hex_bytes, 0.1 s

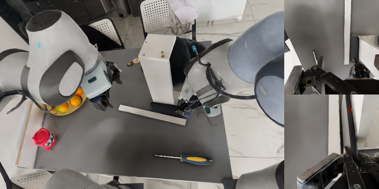R 1 816 396, -66 75 7, 32 20 92, 10. L -205 511 329, 4 99 11, 34 -12 93, 88. Camera 868, -18 83 52, 98 21 0

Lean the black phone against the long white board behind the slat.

7FE8028058008008007DF800800800800800800000
